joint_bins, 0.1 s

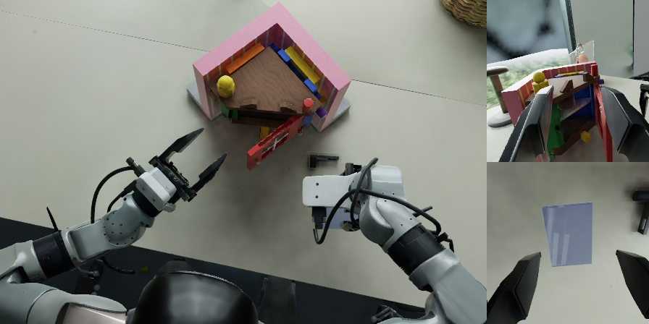R joints -72 -71 75 -15 14 37 66, 266 -172 61, 3 10 -99, 99 15 4, 71. L joints -12 67 -39 -38 -35 -19 20, 276 57 216, 77 -60 24, -57 -80 -17, 43. Camera 77 -32 936, 25 5 -97, 20 -98 0

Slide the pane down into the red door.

126 131 132 128 124 130 130 221 128 128 128 128 128 128 128 137
